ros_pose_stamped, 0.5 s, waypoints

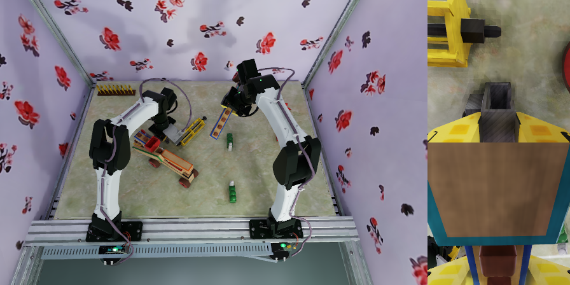R 419 -129 210, 32 38 -87, -31 -82 -48, 31. L 393 142 43, -1 1 -100, -79 61 2, 24. Camera -121 -44 912, 48 -3 -88, -2 -100 2
right_pose: {position: {x: 0.4194, y: -0.1287, z: 0.2104}, orientation: {x: -0.946, y: 0.196, z: -0.123, w: 0.228}}
right_gripper: {position: 0.0313}
left_pose: {position: {x: 0.3935, y: 0.1419, z: 0.0427}, orientation: {x: 0.443, y: -0.896, z: -0.006, w: 0.005}}
left_gripper: {position: 0.0237}

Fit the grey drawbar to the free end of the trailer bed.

right_pose: {position: {x: 0.4196, y: -0.1286, z: 0.2106}, orientation: {x: -0.946, y: 0.196, z: -0.123, w: 0.228}}
right_gripper: {position: 0.0000}
left_pose: {position: {x: 0.3945, y: 0.1415, z: 0.0524}, orientation: {x: 0.444, y: -0.896, z: -0.001, w: 0.003}}
left_gripper: {position: 0.0000}
